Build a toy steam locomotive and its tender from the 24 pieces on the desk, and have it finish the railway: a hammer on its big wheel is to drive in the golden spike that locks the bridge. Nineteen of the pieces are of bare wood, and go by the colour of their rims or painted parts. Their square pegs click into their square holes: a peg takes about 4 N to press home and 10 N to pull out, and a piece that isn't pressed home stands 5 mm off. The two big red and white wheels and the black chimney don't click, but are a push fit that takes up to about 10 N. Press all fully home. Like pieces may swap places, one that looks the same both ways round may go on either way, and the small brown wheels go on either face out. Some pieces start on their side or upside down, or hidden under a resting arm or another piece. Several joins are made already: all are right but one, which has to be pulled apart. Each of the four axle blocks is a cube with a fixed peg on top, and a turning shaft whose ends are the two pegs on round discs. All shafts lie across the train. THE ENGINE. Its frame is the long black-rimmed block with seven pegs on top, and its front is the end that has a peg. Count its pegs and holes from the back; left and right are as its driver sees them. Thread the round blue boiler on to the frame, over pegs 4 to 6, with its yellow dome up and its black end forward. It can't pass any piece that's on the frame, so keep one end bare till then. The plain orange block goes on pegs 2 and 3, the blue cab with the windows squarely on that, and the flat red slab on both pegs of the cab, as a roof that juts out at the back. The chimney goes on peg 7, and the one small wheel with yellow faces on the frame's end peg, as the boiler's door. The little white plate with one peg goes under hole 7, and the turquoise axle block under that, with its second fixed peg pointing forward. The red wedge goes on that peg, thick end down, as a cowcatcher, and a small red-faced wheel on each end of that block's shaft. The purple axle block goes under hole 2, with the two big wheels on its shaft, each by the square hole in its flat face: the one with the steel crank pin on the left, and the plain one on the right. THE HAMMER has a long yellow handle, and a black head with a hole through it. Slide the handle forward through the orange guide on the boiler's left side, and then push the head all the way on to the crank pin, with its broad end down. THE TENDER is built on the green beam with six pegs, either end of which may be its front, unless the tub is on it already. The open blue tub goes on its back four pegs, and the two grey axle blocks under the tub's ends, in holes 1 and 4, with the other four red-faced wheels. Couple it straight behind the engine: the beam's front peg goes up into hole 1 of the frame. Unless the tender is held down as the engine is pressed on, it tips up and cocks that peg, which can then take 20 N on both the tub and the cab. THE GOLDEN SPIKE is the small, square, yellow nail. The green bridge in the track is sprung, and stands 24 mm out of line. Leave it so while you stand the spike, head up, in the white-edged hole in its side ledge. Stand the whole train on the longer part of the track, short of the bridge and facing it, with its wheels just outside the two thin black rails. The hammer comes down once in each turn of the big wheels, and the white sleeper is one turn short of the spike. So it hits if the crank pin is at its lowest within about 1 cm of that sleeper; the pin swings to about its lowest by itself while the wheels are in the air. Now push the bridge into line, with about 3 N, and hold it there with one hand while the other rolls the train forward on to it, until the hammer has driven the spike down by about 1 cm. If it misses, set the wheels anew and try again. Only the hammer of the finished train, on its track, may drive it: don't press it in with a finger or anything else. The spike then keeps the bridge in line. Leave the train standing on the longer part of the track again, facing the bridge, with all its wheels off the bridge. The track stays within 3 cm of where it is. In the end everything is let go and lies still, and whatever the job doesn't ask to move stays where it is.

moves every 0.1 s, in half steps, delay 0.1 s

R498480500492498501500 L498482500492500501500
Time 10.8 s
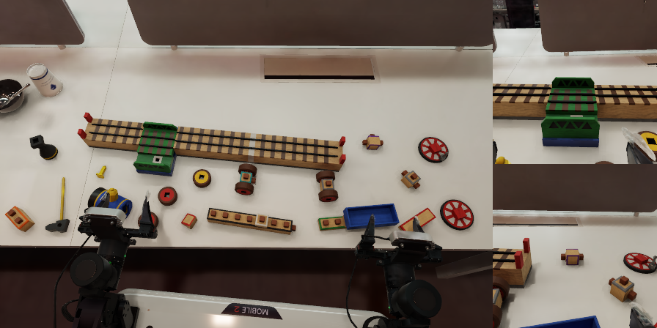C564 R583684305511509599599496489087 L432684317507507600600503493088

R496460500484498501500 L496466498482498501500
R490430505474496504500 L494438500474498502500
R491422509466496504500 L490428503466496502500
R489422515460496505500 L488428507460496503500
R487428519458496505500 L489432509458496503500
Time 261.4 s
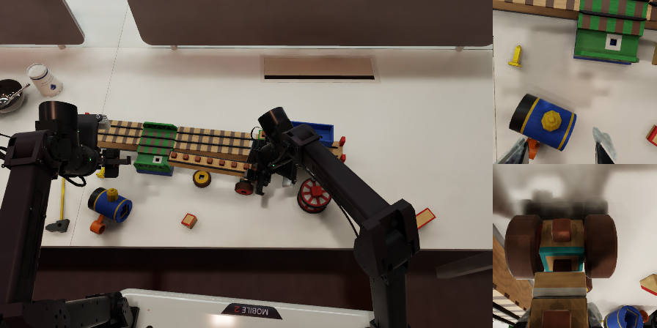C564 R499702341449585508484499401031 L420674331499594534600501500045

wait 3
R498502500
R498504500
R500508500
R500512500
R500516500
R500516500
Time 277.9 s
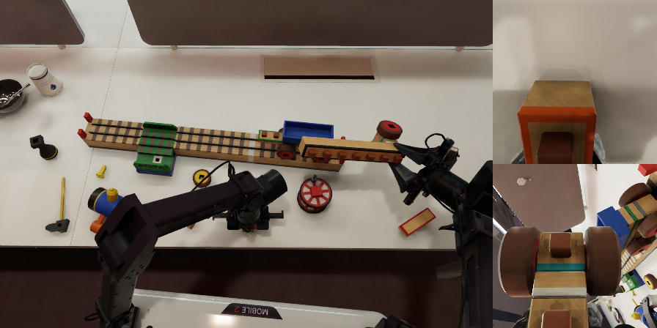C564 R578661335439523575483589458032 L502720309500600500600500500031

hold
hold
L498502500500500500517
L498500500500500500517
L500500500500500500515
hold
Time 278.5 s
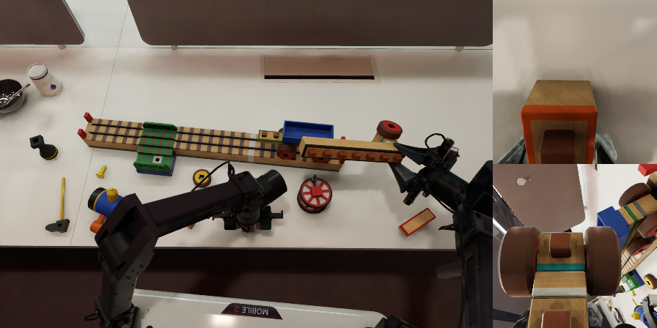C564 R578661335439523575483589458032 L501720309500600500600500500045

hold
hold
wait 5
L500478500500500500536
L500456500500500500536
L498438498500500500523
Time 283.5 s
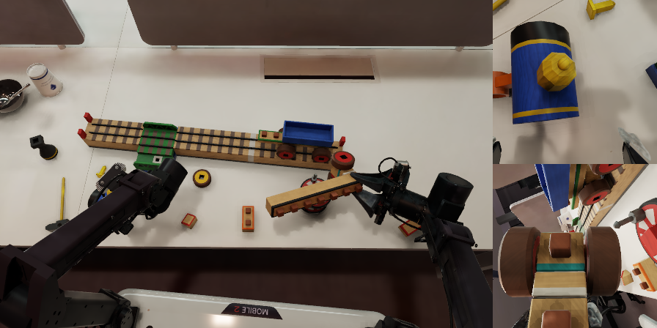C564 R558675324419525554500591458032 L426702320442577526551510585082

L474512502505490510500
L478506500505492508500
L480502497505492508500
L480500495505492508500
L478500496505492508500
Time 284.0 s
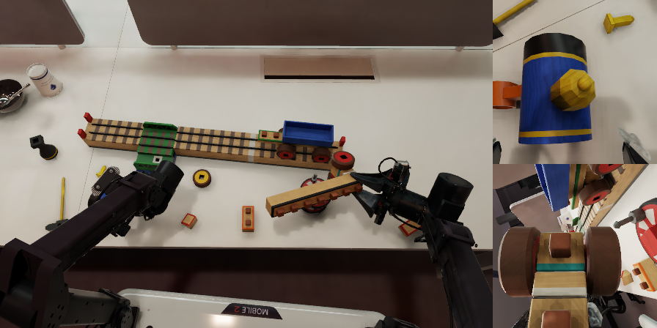C564 R558675324419525554500591458032 L421705319436574523544510589082

L478500496505494508500
L484500497503494508500
L490498501502496506500
L492498501
L494496500
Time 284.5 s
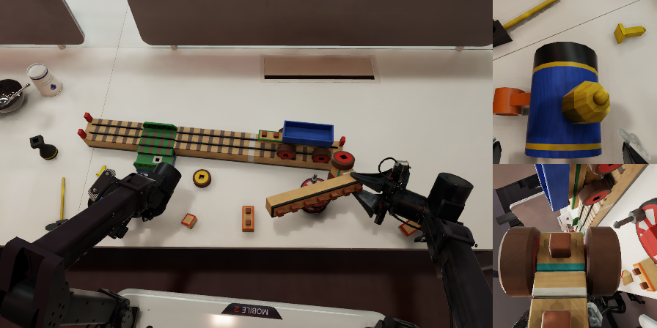C564 R558675324419525554500591458032 L418705319434572522541509591082

L494496500
L494496500
L496498500
hold
hold
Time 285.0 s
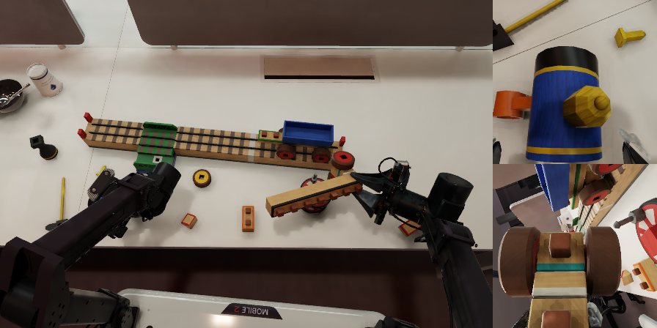C564 R558675324419525554500591458032 L418705319433571523541509591082

hold
L484516505
L473528508
L477524510
L483520511
L485520509
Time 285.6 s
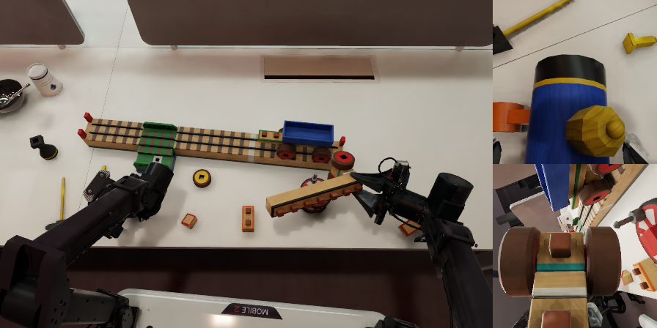C564 R558675324419525554500591458031 L414708320432570522539509592082

L484520507
L492514507
L494512506
L494514504
L492514505
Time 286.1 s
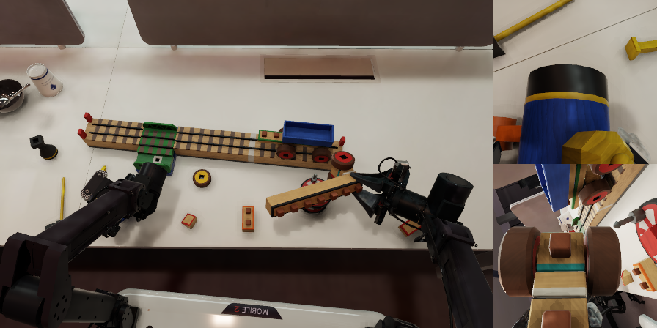C564 R558675324419525554500591458031 L410711321432570522539509591082

L492514505
L492514507
L496512504
L502510502
L504508502
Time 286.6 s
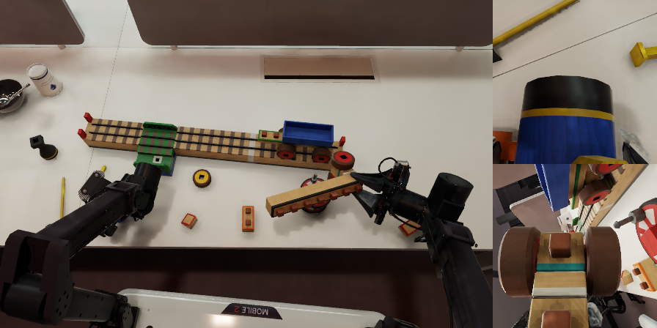C564 R558675324419525554500591458031 L408713322432569522539509592082

L504506502
L504504502
L504504500
L504504500
L504504500
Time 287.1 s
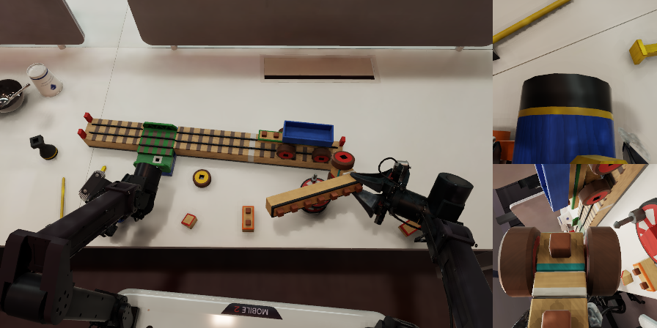C564 R558675324419525554500591458031 L408714322432570522540510591082

L502502500
hold
hold
hold
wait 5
L502502500500500500460
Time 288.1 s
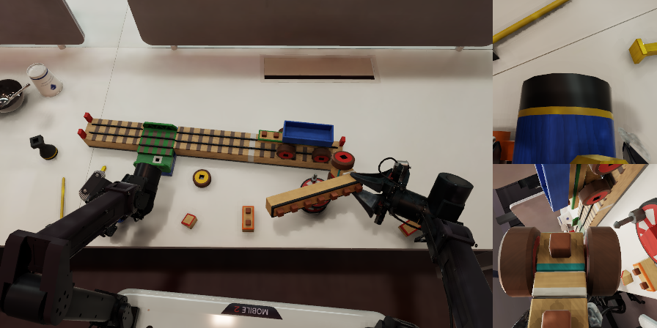C564 R558675324419525554500591458031 L408714322432570522540510591083

L502502500500500500460
L504504504502500498460
L506508500502498494460
L506508500502498494460
L506508500502500494460
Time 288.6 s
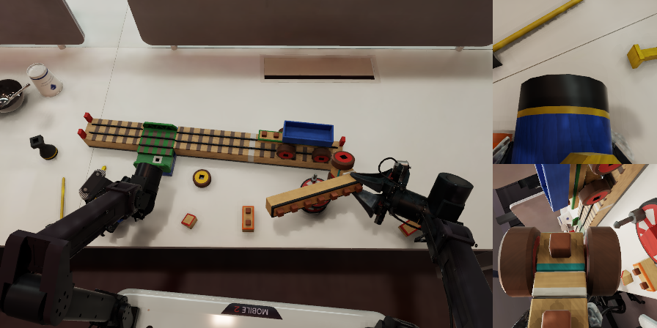C564 R558675324419525554500591458031 L408713322430568523541511591064

L506508500502500494490
L506508502500500494490
L506508502500500494490
L506508500500500494490
L506508500500500494490
L506508500500500494490
L506508500500500494490
L506508502500500494490
L506508502500500494490
L506508500500500494490
L506508500500500494490
L506508500500500494490
L506508502500500494490
L506486500500500494490
L506464500500500494490
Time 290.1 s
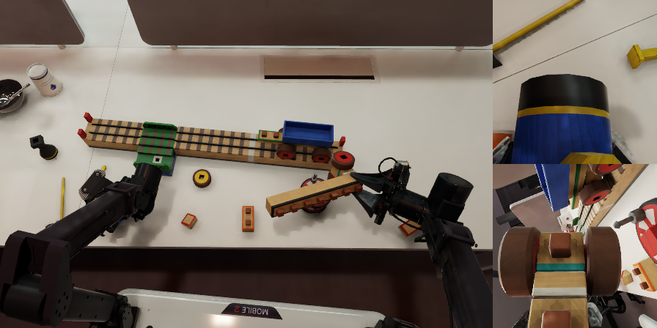C564 R558675324419525554500591458031 L408713322431568523541511591064

L510442499498504496490
L504420502499508508490
L508414505495520516490
L521420507493532519490
L529430506491540521490
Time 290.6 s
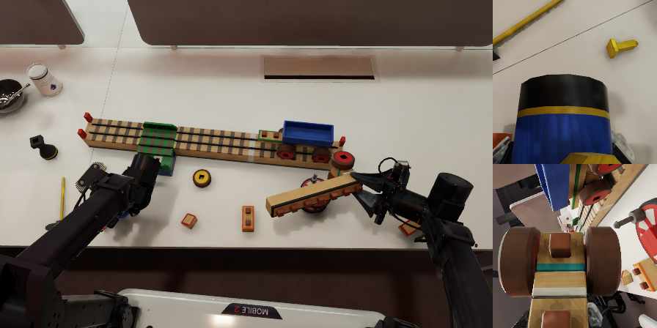C564 R558675324419525554500591458031 L414703323440575527548508587064

L531434508492542523490
L533438508492544523490
L532440506494544523490
L532444504496544522490
L532446504496542522490
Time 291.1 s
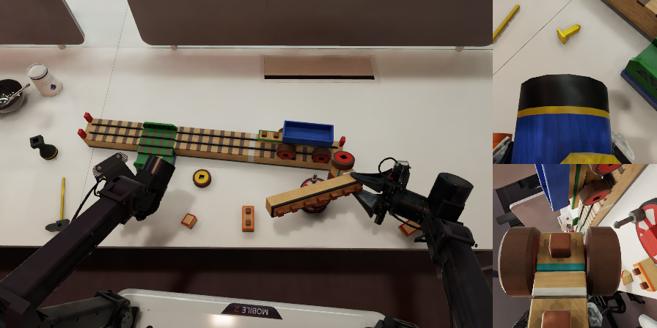C564 R558675324419525554500591458031 L426694323448575541574516565064

L532448504498542524490
L532450504500542524490
L530450502500542524490
L530450500502542524490
L532450498504542524490
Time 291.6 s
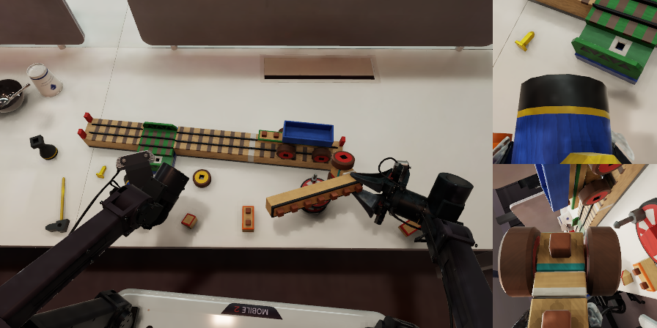C564 R558675324419525554500591458031 L439688322462575554592524531064

L532452498504542524490
L532452498506540524490
L532454498506540524490
L532454496508540524490
L532454496510540521490
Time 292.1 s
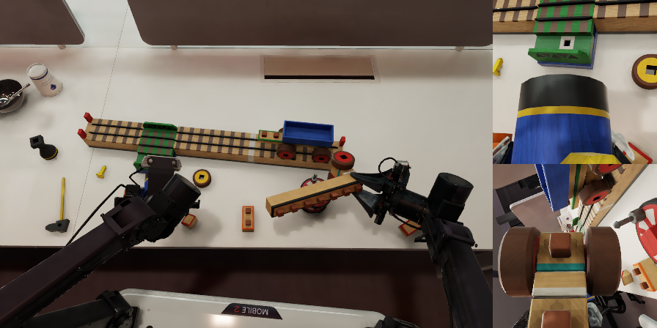C564 R558675324419525554500591458031 L450683319475574562595531501064

L532452494510540521490
L534452494512540521490
L533454492514540521490
L533454492516538521490
L533454492515538519490
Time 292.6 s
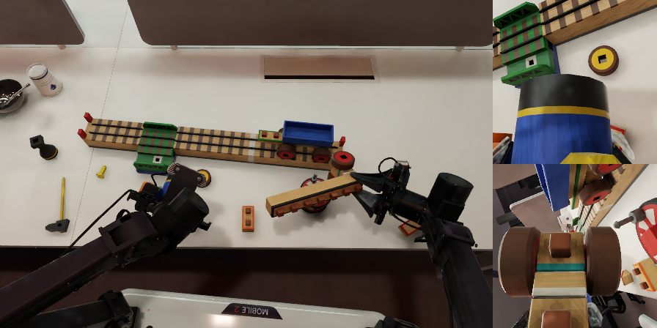C564 R558675324419525554500591458031 L461679315491573568586540468064

L533452492517538519490
L535452489517538519490
L535452489519538517490
L535454487519538517490
L535452487521536515490
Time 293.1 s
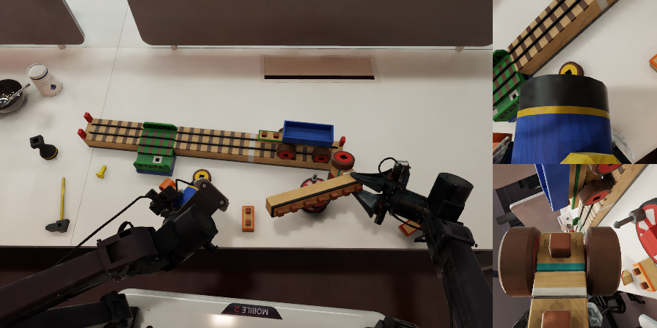C564 R558675324419525554500591458031 L472674309509571570567548443064

L535454485521536515490
L537452485523536514490
L537452485523536514490
L539452483525536512490
L543452483525536510490
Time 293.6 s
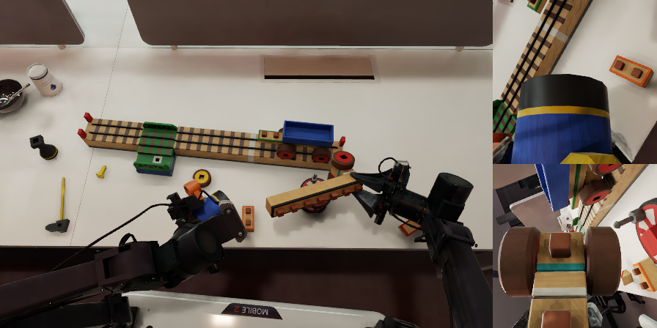C564 R558675324419525554500591458031 L482670301527568569539557428064

L545452485525534510490
L528458496523518506490
L526464502520512505490
L525466506520510503490
L529464508520510501490
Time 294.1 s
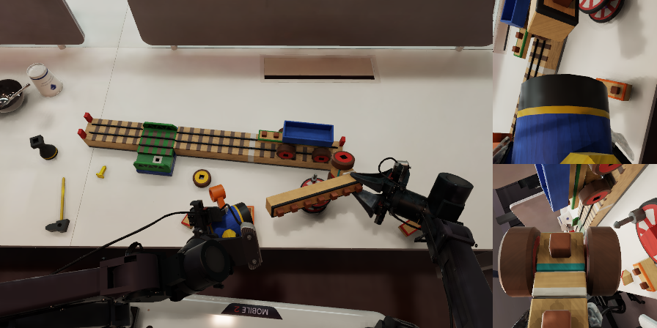C564 R558675324419525554500591458031 L493667295540565565516565425064

L521464511518506501490
L517468515514500499490
L511472519514496499490
L511474519514496497490
L510472521514494497490
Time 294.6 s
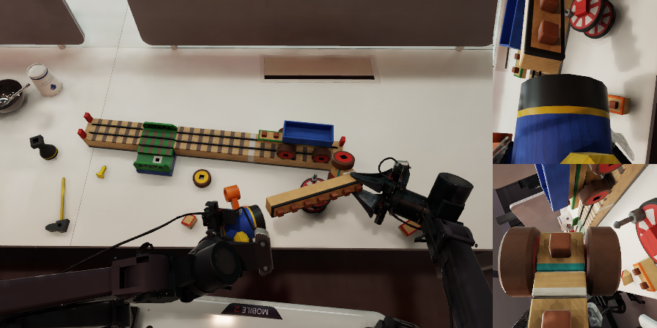C564 R558675324419525554500591458031 L498667295543564564511566426064

L510470521514494497490
L510472521512494497490
L506472522512494497490
L501470520514494497490
L497470518514492497490
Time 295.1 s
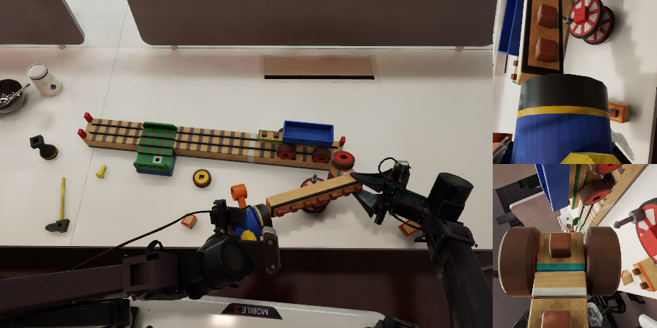C564 R558675324419525554500591458031 L501667296544564563510566426064

L495470518514492497490
L493470517514492497490
L493470517514492497490
L493470519512492497490
L491474517510492497490
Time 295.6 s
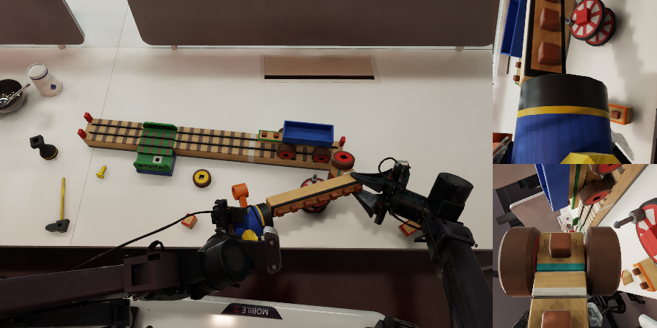C564 R558675324419525554500591458031 L501666296543563565511567427064

L493484511508494499490
L494492506
L498496502
hold
hold
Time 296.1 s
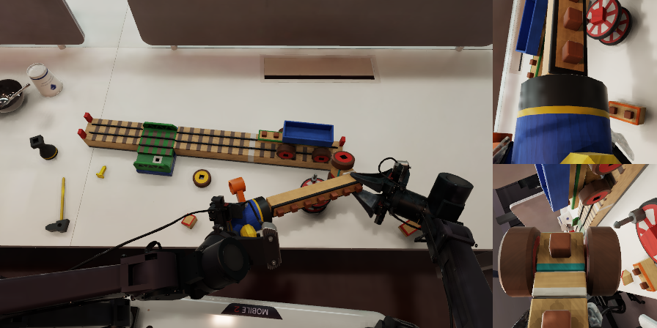C564 R558675324419525554500591458031 L500664298542560568513570430064

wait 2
L500502502502502502490
L502504506506502504490
L507504508506502502490
L507506508506502502490
L506506506
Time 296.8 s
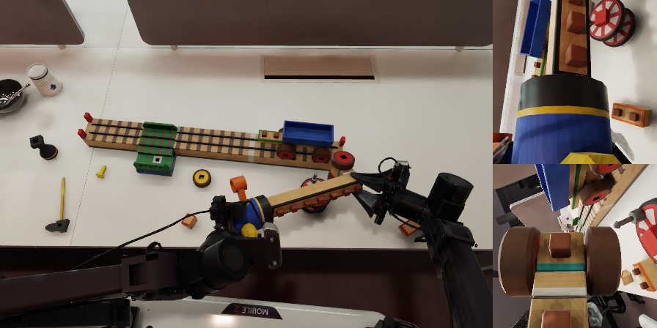C564 R558675324419525554500591458031 L501663299543558570512572432064

L502508504
L500506502
L500506502
L500506500
L500506500
L500506500
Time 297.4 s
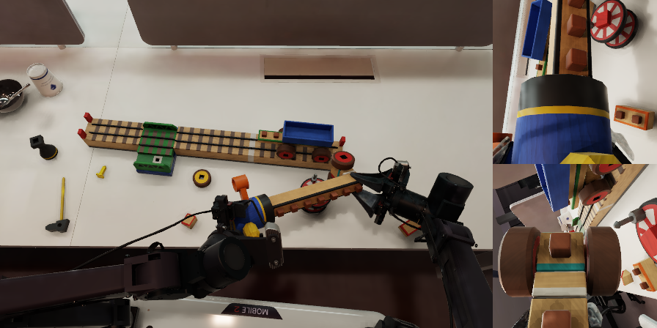C564 R558675324419525554500591458031 L502663299543557570512573433064

hold
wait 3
L498502500
L502502502
L506502504
L512500503
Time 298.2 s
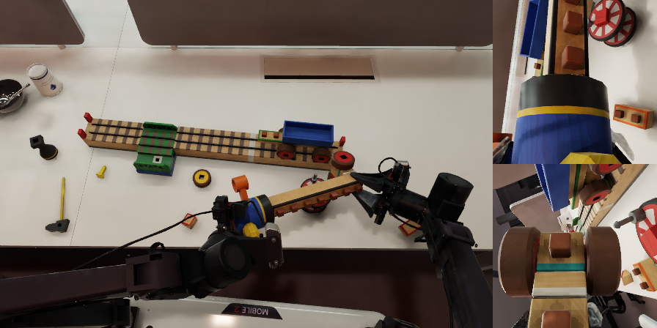C564 R558675324419525554500591458031 L502665300542557570511573433064

L514500505
L516496505
L518496505
R496498498 L516494501
R496498496 L512494499
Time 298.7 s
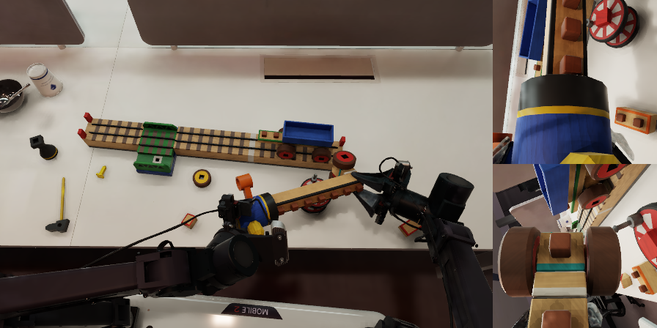C564 R559675324420526555500591458032 L504666301541558571511574433064

L506494498
L504496498
L502496500
L502496500
L502496500
hold
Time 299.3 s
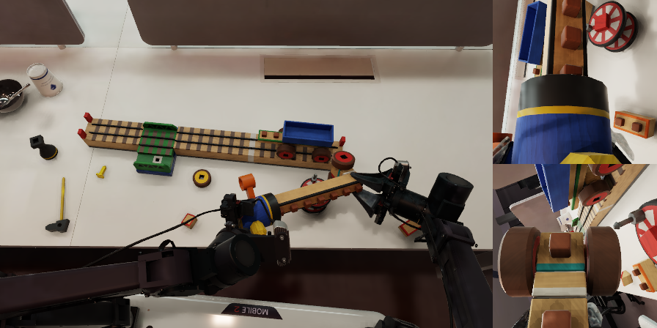C564 R558675324420525554500591458032 L505665301542558570511573433064

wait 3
L502502502
L504506502
L508506503
L510506503
L510506503
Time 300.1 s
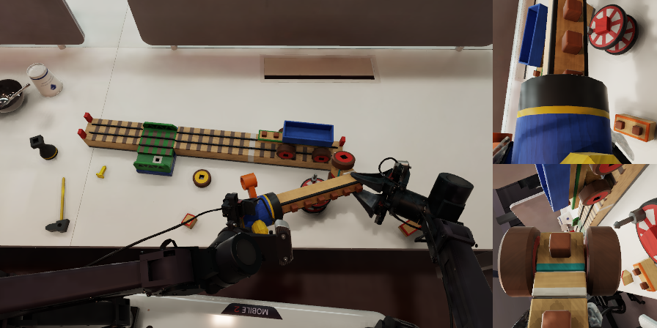C564 R558675324419525554500591458032 L506666301543557570512573433064

L512504505
L514504505
L514504505
L516504505
L516504505
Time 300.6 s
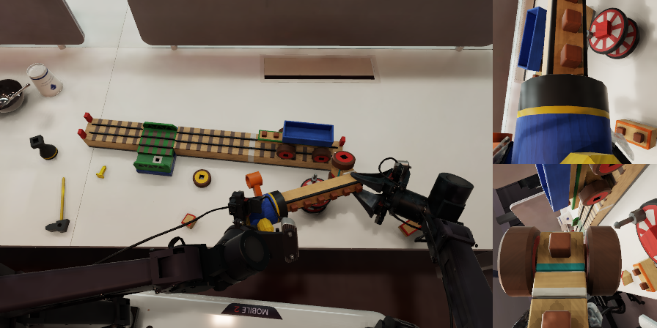C564 R558675324419525554500591458032 L509666302542557570511573433064

L510502501
L508502499
L506502498
L506500498
L506500498
L506502498
L506502498
L506500498
L506500498
L506500498
L506500498
L504500498
L504498498
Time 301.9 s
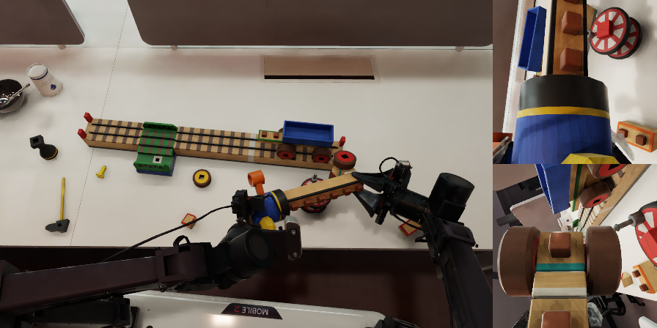C564 R559675324420525555500591458032 L510667303541557571511574434064

L498498496
L492498497
L488498497500500500490
R506502504 L478500498
R508502505 L472500498502496506490
R508502505 L472502498502496506490
R508502505 L474502502502496506490
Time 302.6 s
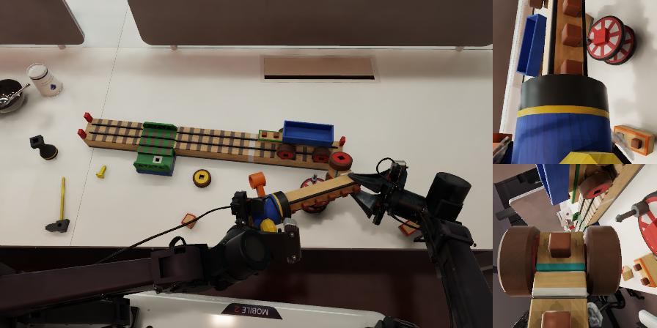C564 R557674323418524552500591458032 L510666302545557569512573432064

R509504507500506496490 L476506504503494508490
R509504507500506496490 L476506506503494508490
R509504507500506496490 L476506506503494508490
R509504507500506496490 L476506504503494508490
R509504507500506496490 L476506506503494510490
R502502504 L486504503500496506490
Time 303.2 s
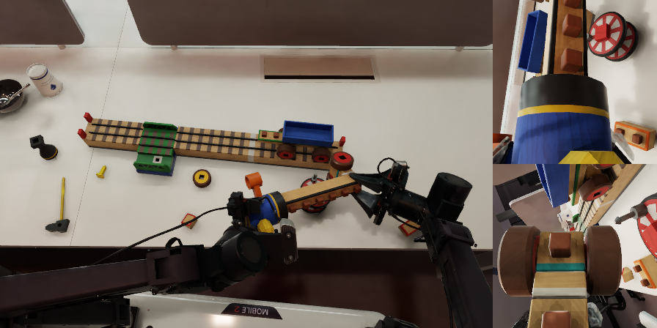C564 R558675323419525553500591458032 L508666302543557570512573433064

L494502502
L496500502
L496500502
hold
hold
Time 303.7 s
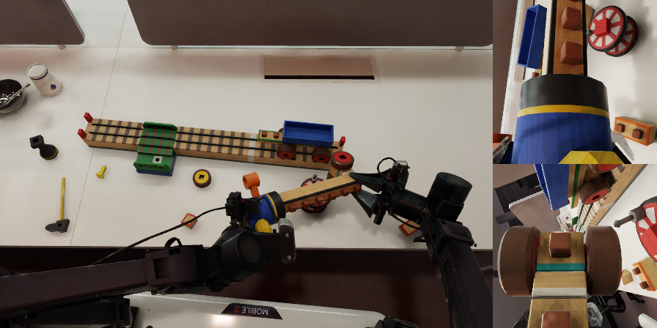C564 R558675324419525553500591458032 L507666302542558570511573433064

hold
L498500502502502500490
L498500502502504498490
L500500502502506496490
L502500502500506494490
L510498501500506494490
R496498496 L516498501500506496490
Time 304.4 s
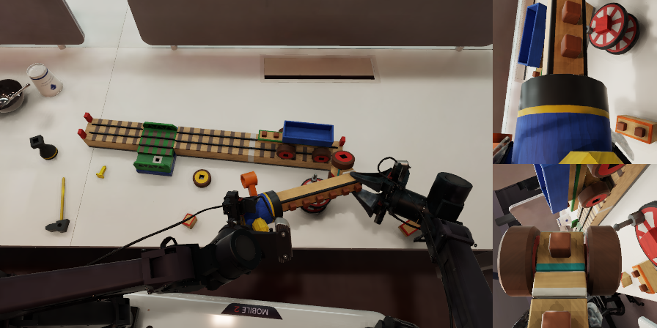C564 R558675324420526554501591458032 L506666303543557570511574433064

R496498494 L522498500500504496490
R494498494 L526498502500504494490
R494498494 L528496502500504494490
R494498494 L526494500500506494490
R491496493498494504490 L526492496499506492490
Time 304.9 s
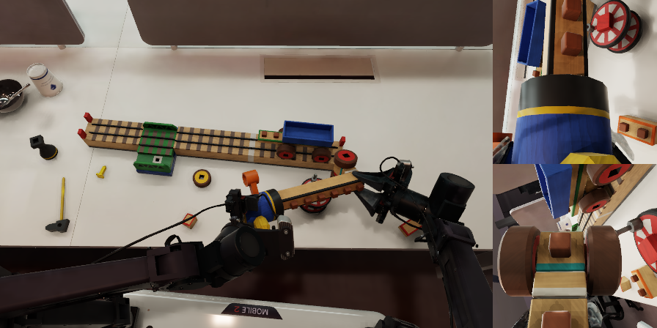C564 R560675325422526556501591459032 L507667304541558571510574434064

R489496493498494504490 L524492494499508490490
R489496493498494504490 L524492494499508490490
R489496493498494504490 L526490494499508490490
R489496493498494504490 L526490494499508490490
R491498493498494504490 L524492494499508490490
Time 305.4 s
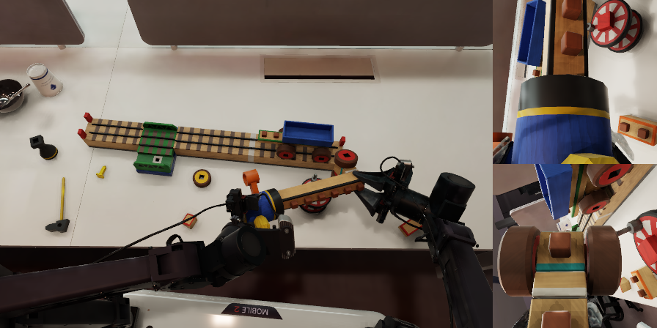C564 R560675325422526556501591459031 L507668304541558571511574434064

R491498493498494504490 L524492494499508490490
R489498493498494504490 L524492494499508490490
R489498493498494504490 L524490494497508490490
R491498493498494504490 L524492494497508490490
R491498493498494504490 L524492494499508492490
R489496493498494504490 L522490494499506492490
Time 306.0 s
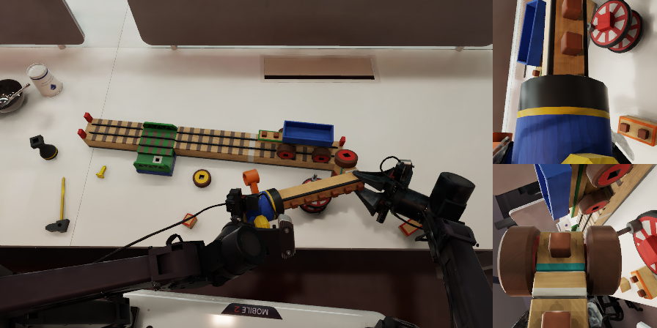C564 R560675325422527556501591459031 L507668304541558571511574433064

R489496491500494504490 L522490494499506492490
R491498491500494504490 L522490494499506492490
R491498493498494504490 L522490494499506492490
R489496491498494504490 L516492495500506494490
R489496491500494504490 L510494497500504496490
R489498491500494506490 L504496500500502498490
R489498491498494506490 L502498500500502500490
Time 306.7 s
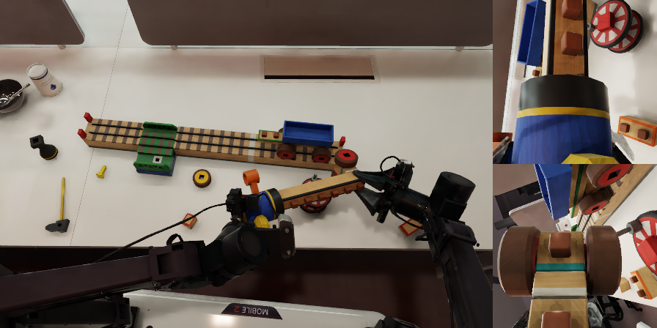C564 R560675325422527556502591459031 L507668304541558571511574433064

R491496493500494504490
R491494493500494504490 L504498500
R491494493500494504490 L504498500
R493494492500496504490 L504496500
R494494494 L504496500
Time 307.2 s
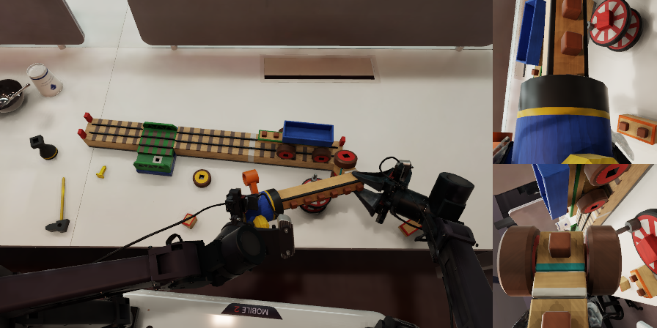C564 R560676325421527556501591458031 L507668304541558570510574433064

R494494494 L506496500
R494496494 L506498500
R494496494 L506498500
R496496494 L506498500
R496496494 L506498500
R494496494 L506498500
R494496494 L506498500
R496496494 L506498500
R496496494 L506498500
R494496494 L506498500
R494496494 L504498500500504496490
R496496494 L504500502502506494490
R496496496 L504500502501506492490
R496496496 L504500502501506490490
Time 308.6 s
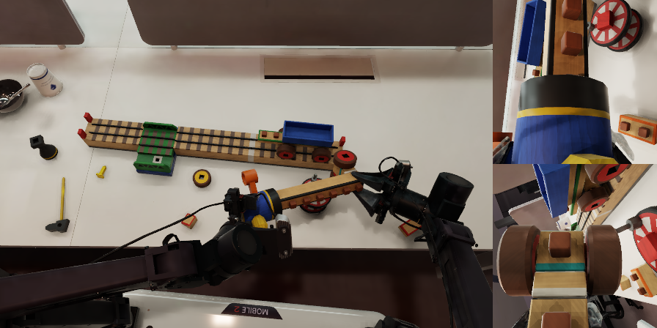C564 R559676325421527555501591458031 L506668304542557570510574434064

R498496496 L510500501499506492490
R498496498 L514500503500504494490
L520500503
L524500502
R498498496 L522496500498504494490
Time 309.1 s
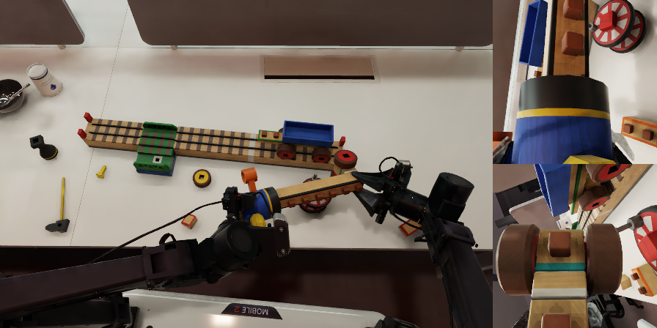C564 R559675325421526555501591459032 L506668306543556571511575434064

R496498496 L522490496498506494490
R496498496 L524490492497506492490
R496498496 L523492488497506492490
R494500496 L523496486497508492490
R494500496 L523498486497508490490
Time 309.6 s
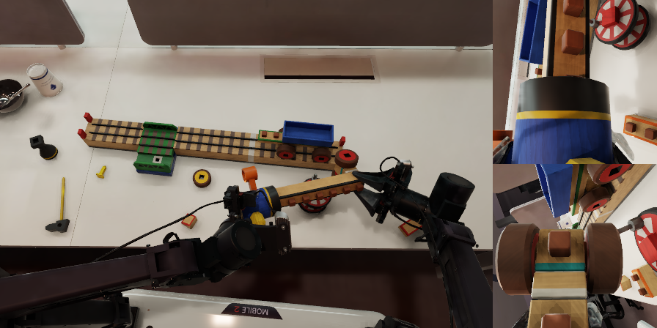C564 R559675325421526556501591459031 L506669306541556572511575435064

R496500496 L523500490497508490490
R496500496 L522500492497508490490
R496498496 L522498494495508490490
R494498496 L520496497495508492490
R494500496 L522494496495508492490
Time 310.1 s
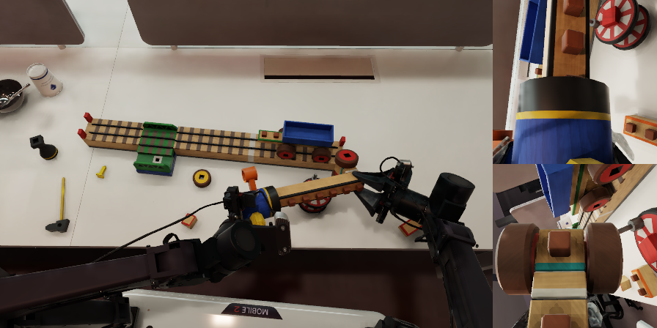C564 R560675325421526556501591459031 L506669307541556572511575435064

R496498496 L522490494497508492490
R496498496 L522488492497508492490
R494500496 L523486490497508492490
R494500496 L529490492497508490490
R496500496 L534494494497508490490
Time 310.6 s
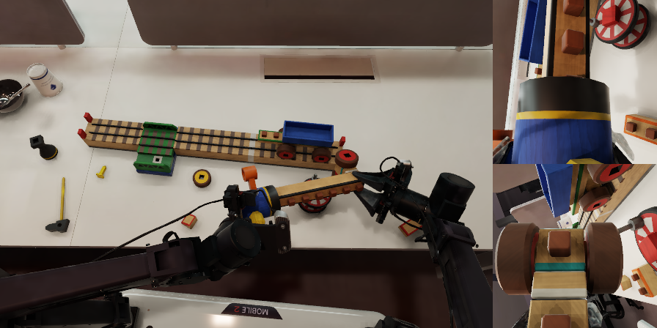C564 R559675325421526556501591459031 L506669307541557572510575435064

R496500496 L538496493497508490490
R494500494 L537494491497508488490
R492500495496496502490 L535492489497510488490
R490500495496496504490 L533490488497510488490
R489498493496496504490 L533490488497512488490
